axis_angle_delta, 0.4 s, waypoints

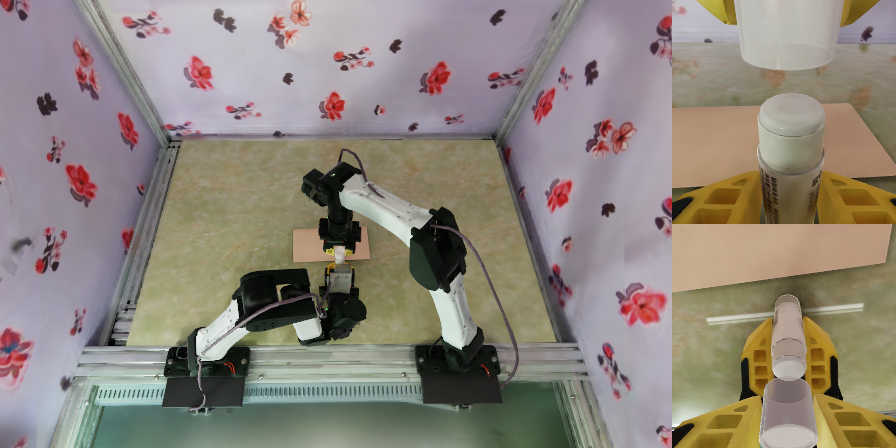R 246 -18 124, -18 0 -98, -6 -100 1, 24. L 239 -21 42, 99 -5 -12, -4 -100 2, 25. Camera -175 -1 960, 51 -1 -86, -1 -100 0

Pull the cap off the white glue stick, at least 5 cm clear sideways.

right position: 0.0 0.0 0.6; rotation: -0.94 0.35 0.06 0.4; gripper: 0.0
left position: -0.5 0.7 -2.9; rotation: 0.87 0.38 -0.33 7.3; gripper: 0.0
